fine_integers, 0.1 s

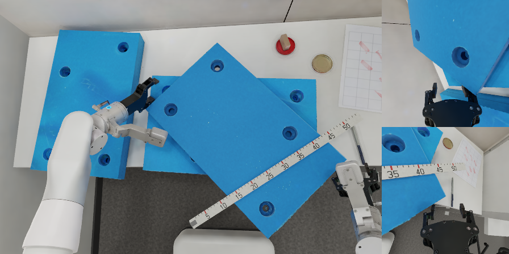R 480 -341 139, 68 -20 -71, 24 -85 47, 61. L 719 204 143, 62 -43 -66, -55 36 -75, 62. Camera 460 4 894, 19 11 -98, 0 -99 -11
47967,-34065,13900,25380,5702,9455,6123,71883,20380,14275,-12079,22578,-10351,6223

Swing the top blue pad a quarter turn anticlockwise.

48374,-33293,14206,25394,5772,9620,6206,71750,20074,14475,-12017,22514,-10389,6216
